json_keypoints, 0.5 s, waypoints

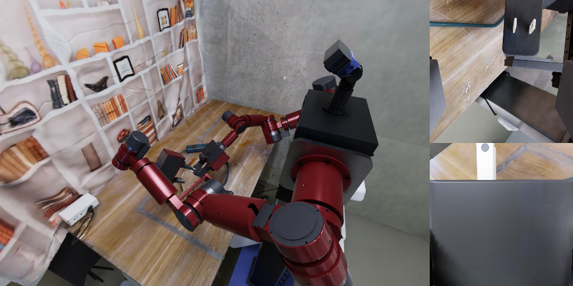R 435 105 184, 44 66 -60, 70 -68 -23, 53. L 456 183 229, -34 -66 -67, -26 -62 74, 57. Camera 94 628 831, 35 -71 -62, -90 -44 0
{"right": {"points": [382.0, 25.0, 255.9, 409.8, 129.1, 191.7, 460.7, 80.1, 175.3]}, "left": {"points": [496.3, 262.6, 309.2, 446.0, 159.7, 256.9, 466.0, 207.2, 200.2]}}

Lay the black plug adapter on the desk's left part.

{"right": {"points": [382.7, 32.0, 256.0, 422.5, 123.9, 188.2, 445.5, 103.6, 181.4]}, "left": {"points": [498.8, 257.9, 310.5, 447.5, 155.6, 258.4, 467.1, 202.0, 202.4]}}
